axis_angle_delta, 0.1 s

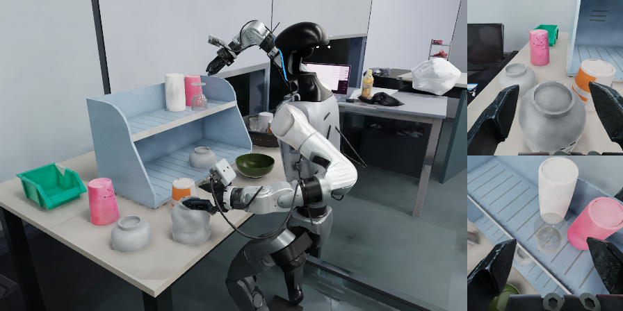R 401 -94 344, 59 49 -65, 64 -77 0, 76. L 138 338 119, 98 15 -14, 15 -99 0, 74. Camera -343 922 528, 49 -78 -37, -85 -53 0

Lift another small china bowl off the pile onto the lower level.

right position: 0.0 0.0 0.0; gripper: 7.6
left position: 1.3 0.2 -1.6; rotation: -0.47 0.71 0.53 0.7; gripper: 7.4
